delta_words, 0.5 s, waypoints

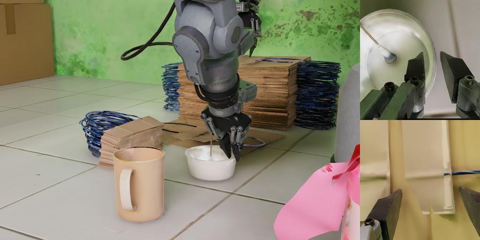R 184 160 1525, -16 94 -30, -89 -1 46, 58. L 103 293 925, 20 85 49, 79 16 -59, 18. Camera 341, 0 23 97, 100 0 0

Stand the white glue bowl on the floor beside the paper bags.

R right 6 up 23 away 9 tipaway 0 open 1 L right 1 down 12 away 4 tipnear 1 close 12
